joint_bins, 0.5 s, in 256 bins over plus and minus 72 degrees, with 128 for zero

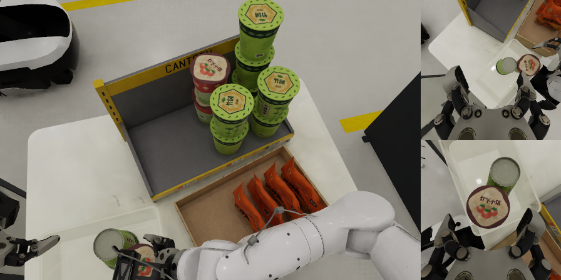R joints -38 -81 6 -108 -44 26 58, 290 195 150, 27 66 -70, 92 -38 0, 125. L joints 117 -12 -128 -109 -2 -36 -61, 409 356 298, 47 -53 -70, -75 -66 0, 103. Camera 196 63 897, 44 -13 -89, -28 -96 0

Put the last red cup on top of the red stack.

125 123 126 139 127 125 122 255 128 128 128 128 128 128 128 209
